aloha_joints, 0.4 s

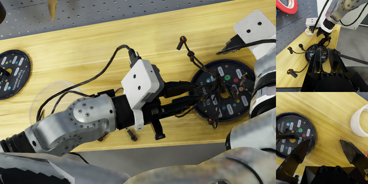R joints -44 -18 17 55 -3 24 29, 331 -160 16, 42 25 -87, 60 -80 6, 82. L joints -21 26 -46 2 -16 9 -13, 239 -56 114, 45 -80 -40, -87 -49 0, 17. Camera -15 -215 697, 37 37 -85, 15 -93 -33
[-0.370, 0.459, -0.800, 0.027, -0.285, 0.159, -0.232, 0.21, -0.770, -0.319, 0.290, 0.968, -0.057, 0.416, 0.504, 1.00]

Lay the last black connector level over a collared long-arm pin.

[-0.266, 0.600, -0.712, -0.177, -0.356, 0.233, -0.187, 0.22, -0.769, -0.318, 0.291, 0.967, -0.061, 0.436, 0.491, 1.00]
